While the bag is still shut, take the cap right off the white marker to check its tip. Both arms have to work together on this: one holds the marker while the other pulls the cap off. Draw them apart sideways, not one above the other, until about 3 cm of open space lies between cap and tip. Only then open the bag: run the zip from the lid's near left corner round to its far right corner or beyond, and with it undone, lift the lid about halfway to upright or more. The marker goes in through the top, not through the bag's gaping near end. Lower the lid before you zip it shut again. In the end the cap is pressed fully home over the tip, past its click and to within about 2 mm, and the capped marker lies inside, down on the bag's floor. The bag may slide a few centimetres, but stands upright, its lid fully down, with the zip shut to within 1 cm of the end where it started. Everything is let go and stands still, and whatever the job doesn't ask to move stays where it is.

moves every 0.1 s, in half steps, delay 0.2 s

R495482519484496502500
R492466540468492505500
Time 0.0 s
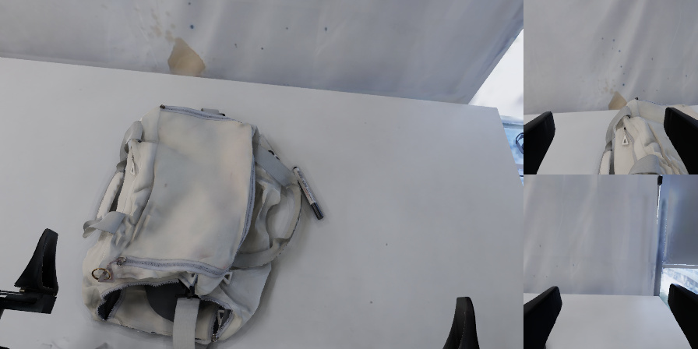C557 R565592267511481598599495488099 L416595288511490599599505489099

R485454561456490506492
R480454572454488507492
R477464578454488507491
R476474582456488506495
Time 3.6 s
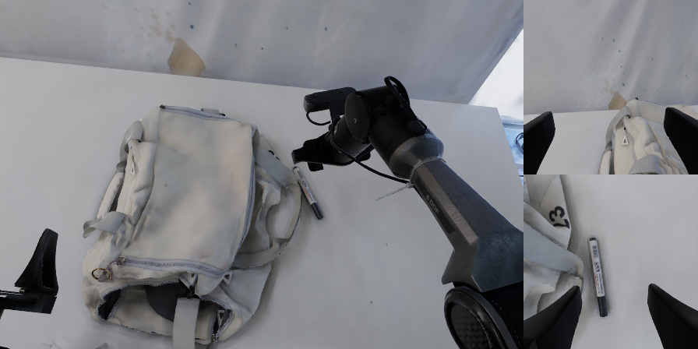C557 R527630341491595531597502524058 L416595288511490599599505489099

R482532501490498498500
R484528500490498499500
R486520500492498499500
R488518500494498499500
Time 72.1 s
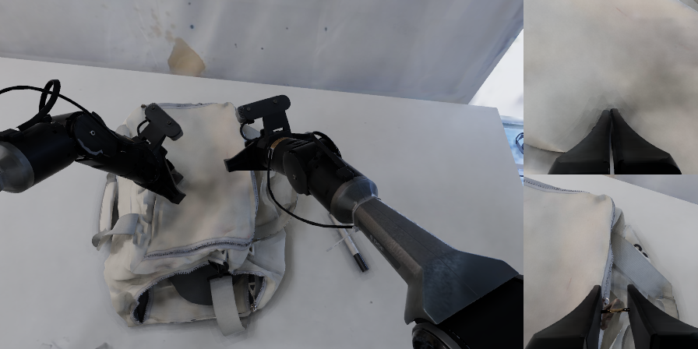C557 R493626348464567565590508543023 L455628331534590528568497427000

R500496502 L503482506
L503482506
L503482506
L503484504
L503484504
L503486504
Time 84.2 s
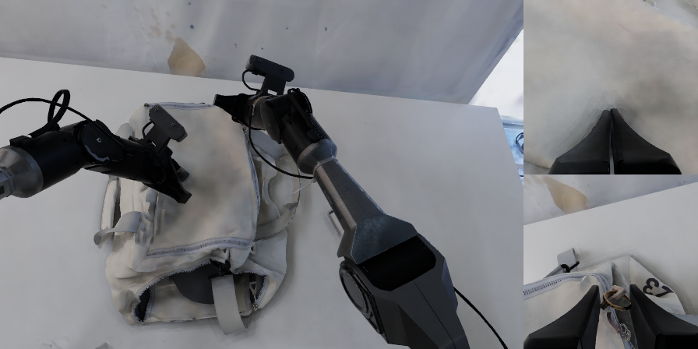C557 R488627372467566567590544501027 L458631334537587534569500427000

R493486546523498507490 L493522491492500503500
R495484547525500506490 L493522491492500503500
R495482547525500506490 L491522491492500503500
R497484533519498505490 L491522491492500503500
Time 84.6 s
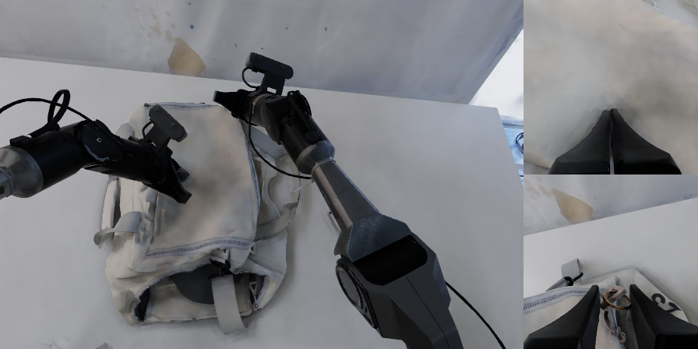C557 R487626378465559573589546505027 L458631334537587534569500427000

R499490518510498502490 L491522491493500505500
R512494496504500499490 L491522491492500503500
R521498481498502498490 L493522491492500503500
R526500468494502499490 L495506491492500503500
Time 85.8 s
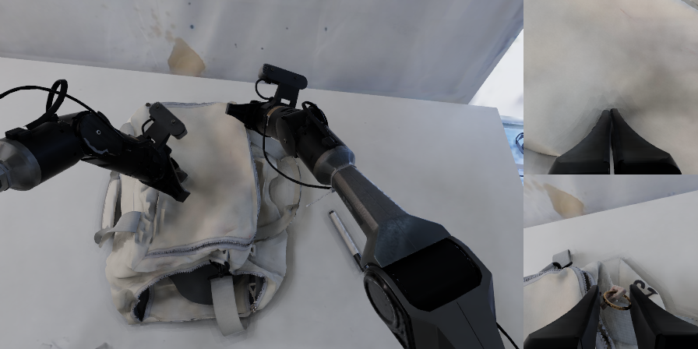C557 R495627367468563571591542505027 L457629332535589528568496427000

R518498455498498498490 L497472505
R513496468 L497472505
R512494472500498498490 L497472507
R513496476 L497472505
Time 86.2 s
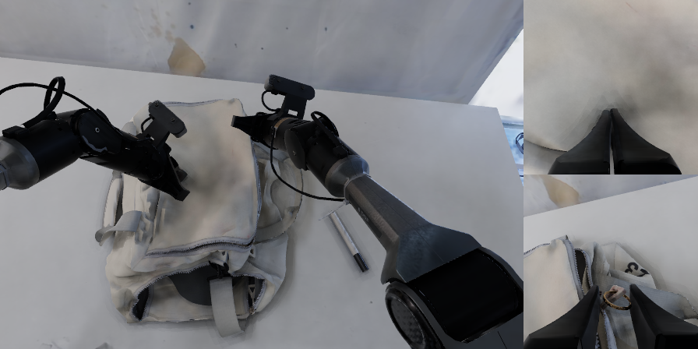C557 R498628360468565569592540505027 L457628332535589528568496427000

R513496476498500500490 L499476506
R511496480 L501478506
R510496484 L501478506
R507496491 L501478506
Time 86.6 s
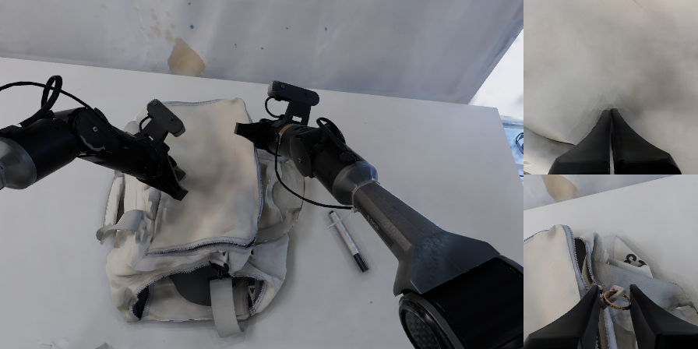C557 R499628356469566568592539505027 L457628332534589529568497427000

R505496495 L501478506
R503494504 L501478506
R503492510 L501478506
R504490514 L501482506
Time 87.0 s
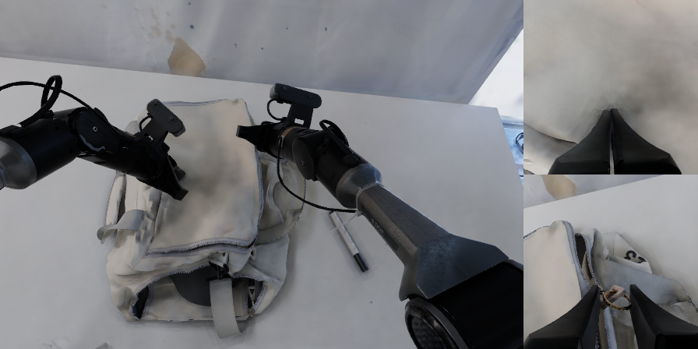C557 R500628355469566568592539504027 L456627332534589529568497427000

R502492512 L503488504
R501500504 L500494502
R500502500 L500496500
hold
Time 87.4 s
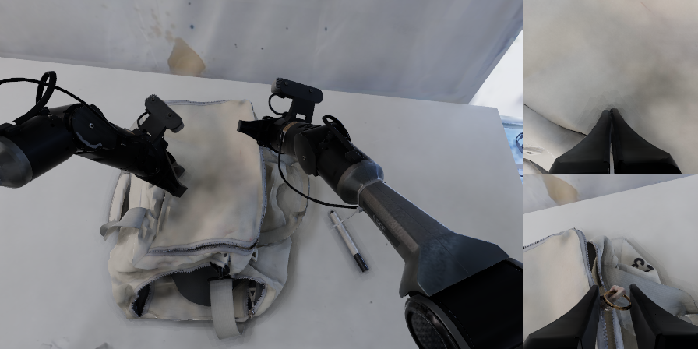C557 R500626357468565569592539505027 L457626333535589530569498427000

hold
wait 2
R499504506498502500490 L511506508500490500500
R496504513 L520516515500480500500
R495504519496504503490 L526524523502474500500
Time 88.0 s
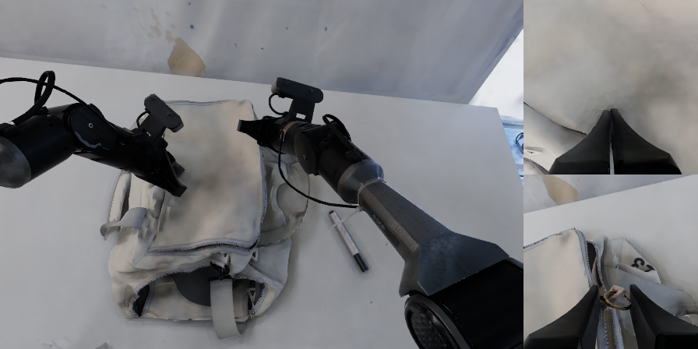C557 R500626357468566569592540505027 L456625333534589530570498428000

R495506519496506503490 L528532526502474500500
R495506519496506503490 L519540517502482500500
R495506519499506504490 L511542508502492500500
R493506519499504504490 L504544499
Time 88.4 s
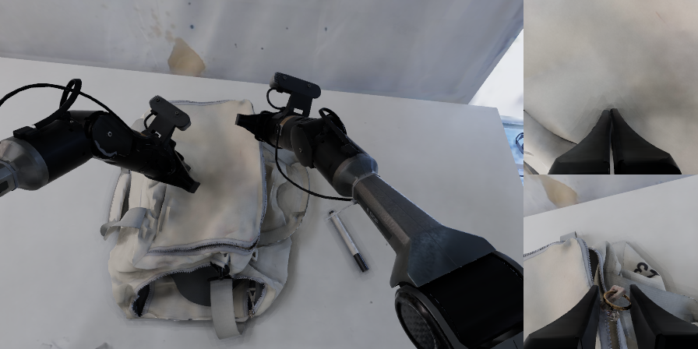C557 R499626361469566568591541502027 L460628335530589535579498439000

R491504522 L497550490
R489504522498504502490 L496546488
R487502522 L498540488494500503500
R487496534502500500490 L500536488492500503500
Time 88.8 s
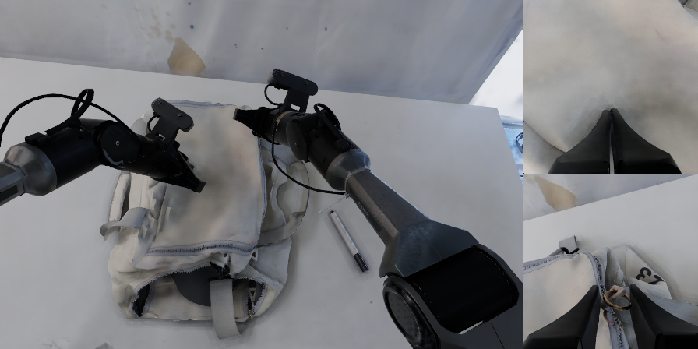C557 R498627364469566568591542500027 L460630336530587539580500440000

R484490545503496493490 L500536488492500503500
R486486553508490489490 L500536488492502503500
R490484554514486484490 L500536488492502503500
R488482552522482483490 L498536488492502503500
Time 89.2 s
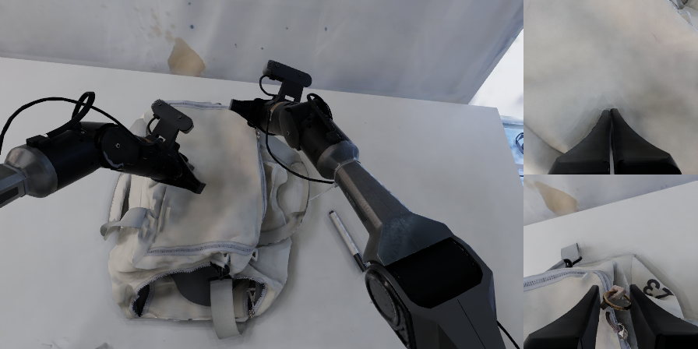C557 R495627371469566568591542501027 L460630336530587540580500440000

R485484551526482482490 L498536488490500503500
R474486544532480483490 L498536488490500503500
R465488538536480485490 L500536486490500503500
R453486527540478486490 L498536486492502503500
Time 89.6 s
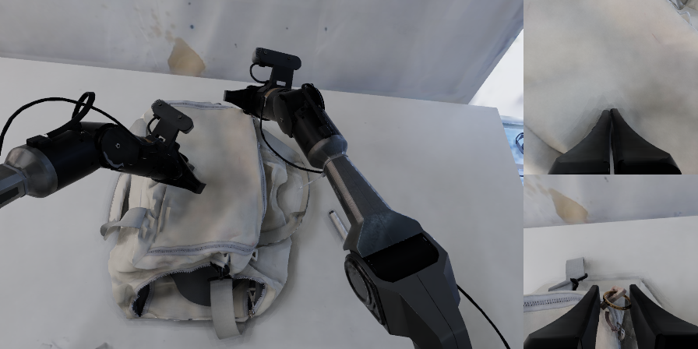C557 R492625379467560573593533515027 L460630336530587540580500440000

R442482521540476486490 L498536488492502503500
R435482510538476484490 L498536488492502503500
R430484502534476485490 L498536486490500503500
R445484498525482490490 L500536486490500503500
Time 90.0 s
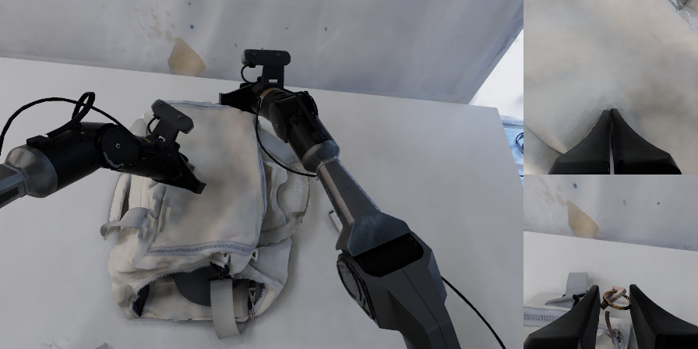C557 R488624384463549579593521530027 L460630336530587540580500439000

R449484495521486495490 L498536486490500503500
R450484493518488499490 L498536488490502503500
R450486493518490501490 L498534488490502503500
R461488494514492500490 L498536486490502503500
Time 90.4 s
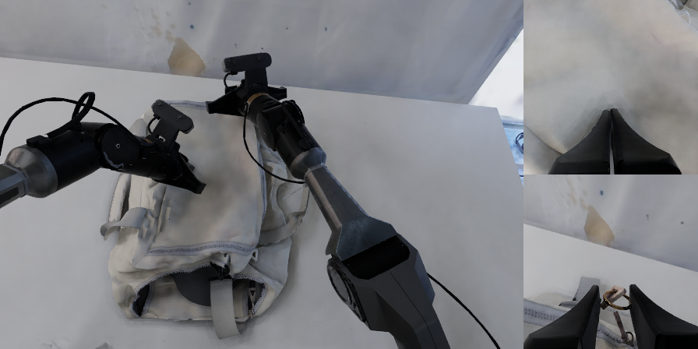C557 R481623384459542581591512540027 L460630336530587540580500439000

R462490491512492502490 L500536486490500503500
R462492489510492501490 L500534486490500503500
R462492489510494501490 L500534486490500503500
R462492489510494502490 L498536486490502503500
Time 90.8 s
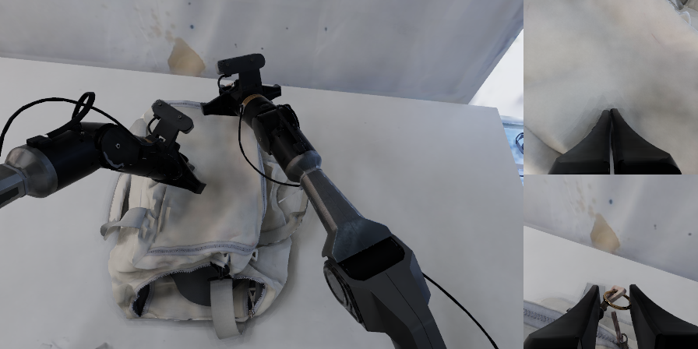C557 R478622384457537582590509543027 L460630336530587540580500439000

R462492489510494502490 L498536486490502503500
R464492491510494502490 L498536486492502503500
R471496492506494501490 L500536486490500503500
R476496491504496501490 L500536486490500503500
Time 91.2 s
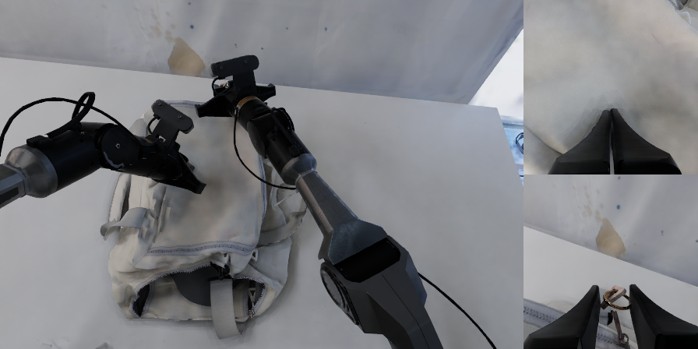C557 R475621383455534583589508545027 L460630336530587540580500439000

R481496493 L498534486490500503500
R481496493 L498534488490502503500
R480496491 L498536488490502503500
R480496491 L498534486492502503500
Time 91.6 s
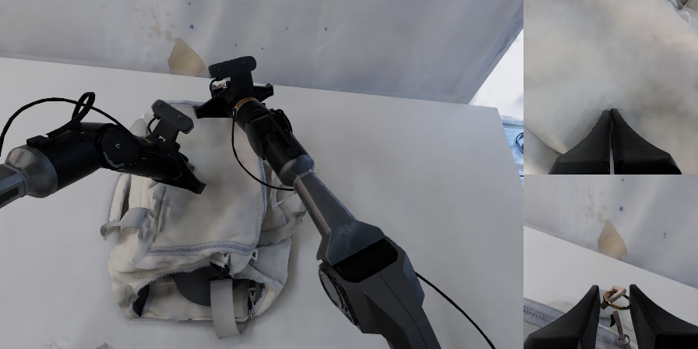C557 R474621383455534583589507546027 L460630336531587540580500439000

R480496491 L500534486490500503500
R480496491 L500536486490500503500
R480496491 L498536486490500503500
R483496492 L498536488490502503500
R487494494 L498534488490502503500
R489494496 L498534486492502503500
R489494496 L500536486490500503500
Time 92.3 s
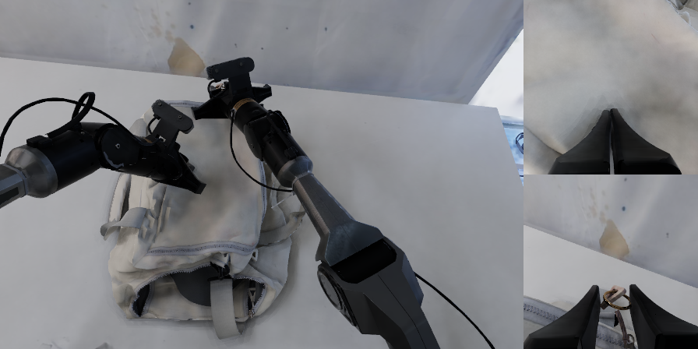C557 R473621383454533582588507546027 L460630336531587540580500439000

R489494496 L500536486490500503500
R489494496 L498534486490500503500
R489494496 L498536488490500503500
R489494496 L498536488490502503500
R489494496 L498534486490502503500
R489494496 L498534486490502503500
R489494496 L500536486490500503500
R489494496 L500536486490500503500
R492494497 L500534486490500503500
R492494497 L498536486490502503500
R492494497 L498536488490500503500
R492494497 L498534488490502503500
R492494497 L498536486490500503500
R492494497 L498536486490502503500
R493496497 L500534486490502503500
R496498499 L498536486490502503500
L500536486490500503500
L500534486490500503500
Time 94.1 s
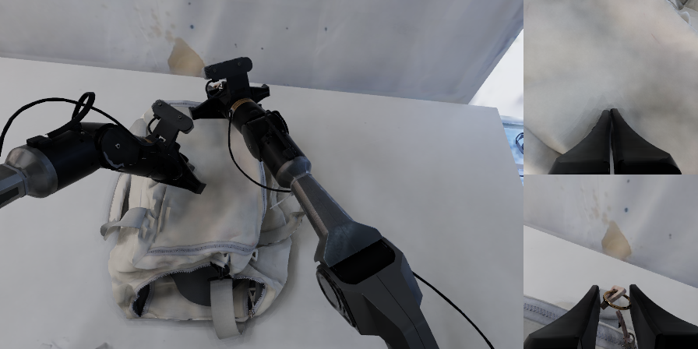C557 R472621383454533582588507547027 L460630336531587540580500439000

L498536486490500503500
R505498491493500495490 L497522492490502503500
R513496482485500492490 L497506494490502503500
R519498475478500487490 L499500494490502503500
R524500470474500486490 L499496496492500503500
R523508464478500487490 L498496498
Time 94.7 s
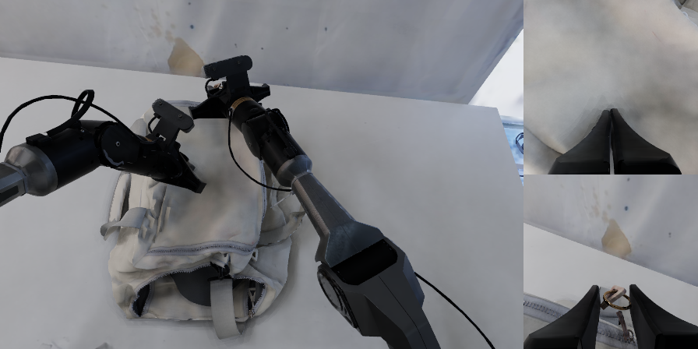C557 R473620381454538581588507547027 L460629336531587538579498439000

R520516461480500489490 L498496498
R520522459484500490490 L498494498
R518528459485498492490 L498494500
R517526461487498494490 L498490502
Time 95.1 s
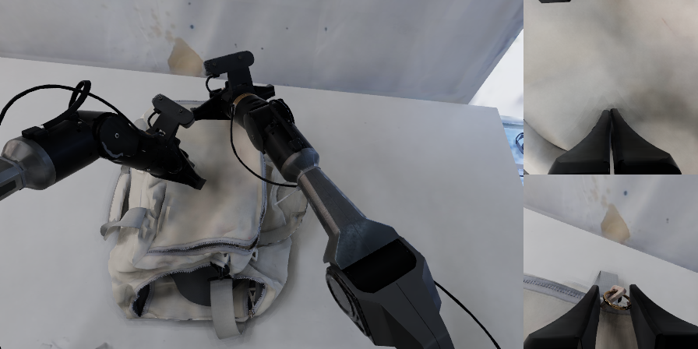C557 R476619375457548577589507546027 L460627335530588536579498439000

R515522461489498494490 L501486504
R513518464489498494490 L501486504
R511512464491498495490 L501486504
R509506464493498495490 L501486504
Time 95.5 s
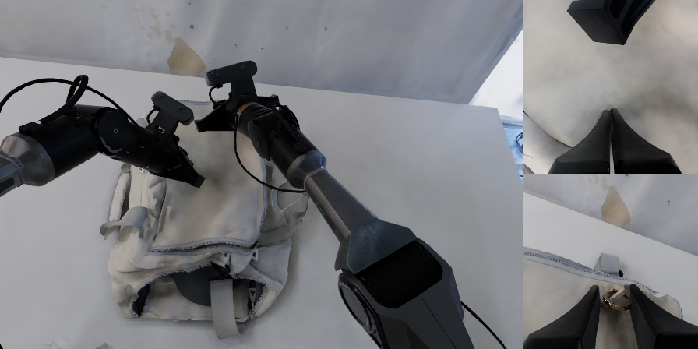C557 R478622369458553573588507546027 L460625336529589535579498439000

R509504462493498497490 L501486504
R504502473493498497490 L500490502
R501502482 L498494502
R499500496
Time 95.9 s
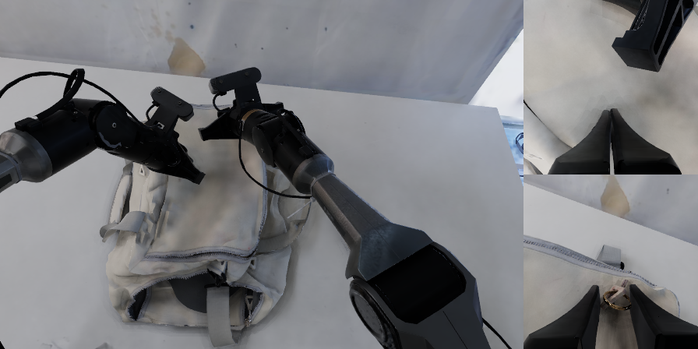C557 R480623365458556572588506546027 L460624336529589535579498439000

R501498504
R500498502496500499533
R502502500496500499533
R501508496496500499527
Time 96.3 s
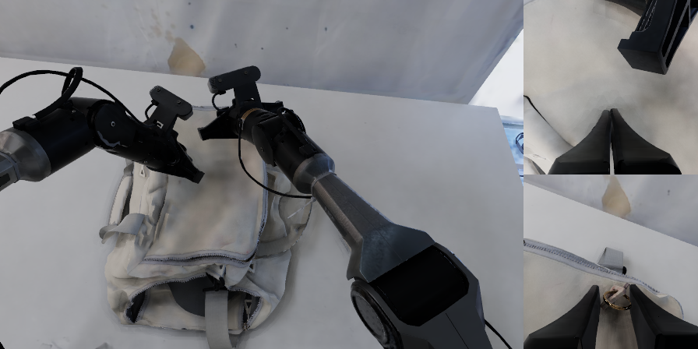C557 R479621366458556572588506547032 L460624336529589535579498439000

R503512495496500499507
R505514495
R506514497
R506514497
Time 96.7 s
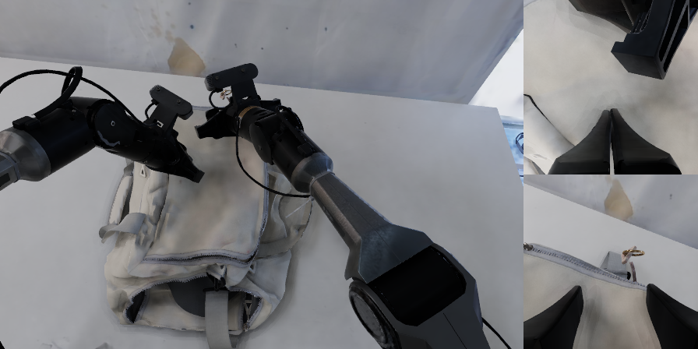C557 R478620365457555572588506547058 L460623336529589535579498439000

R509508493
R510502488
R512498486
R512496486
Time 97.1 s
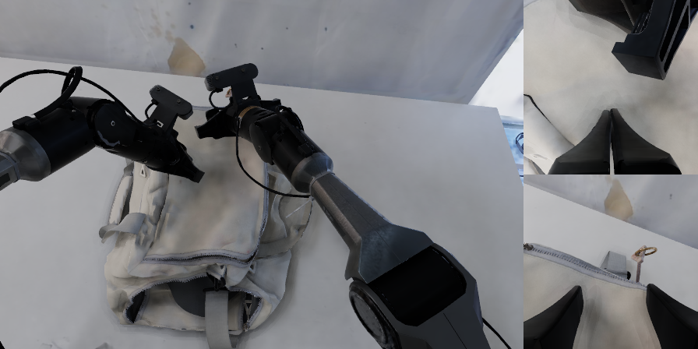C557 R479620365457555572588506547058 L460623336529589535579498439000

R512498486
R512498486494500499500
R510502488
R511506492
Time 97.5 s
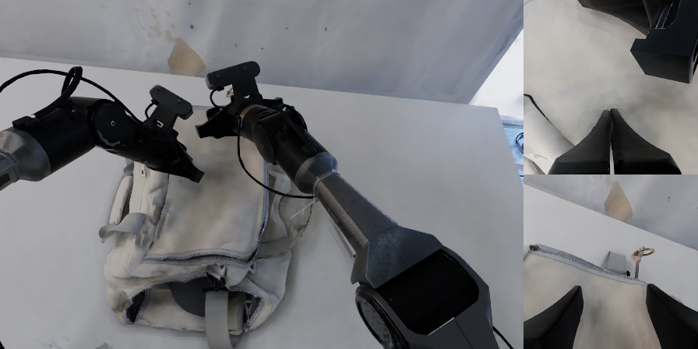C557 R479617363457555572588506547058 L460623336529589535579498439000

R511512494493500497500
R511514494493502495500
R511516494493502495500
R511514494493502497500
